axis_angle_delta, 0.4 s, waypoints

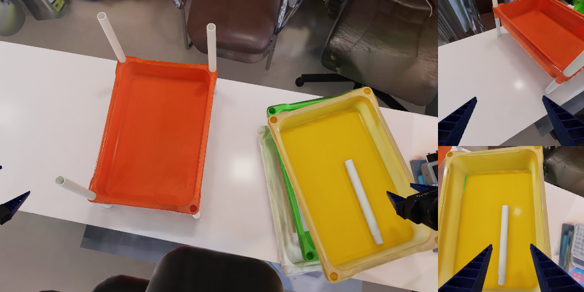R 367 -409 294, 49 31 -82, 47 -88 -5, 61. L 235 519 234, 71 -39 -59, -47 -88 1, 103. Camera 142 -21 1123, 29 5 -95, 18 -98 0

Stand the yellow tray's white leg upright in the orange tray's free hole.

right position: -0.7 0.1 -0.8; rotation: -0.36 0.93 0.09 14.7; gripper: 6.0
